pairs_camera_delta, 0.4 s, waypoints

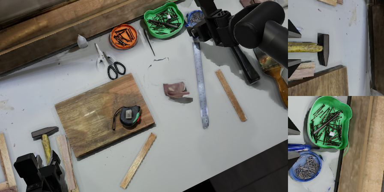R 177 -239 998, -28 -25 93, 83 -54 11, 32. L -304 194 895, -23 -45 86, 95 -31 9, 38. Camera 968, 0 -28 -96

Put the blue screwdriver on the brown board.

R: position x=+15 y=+9 z=+10 rotation rx=-0.9 ry=-1.2 rz=+4.3 grip=+1 | L: grip=-1
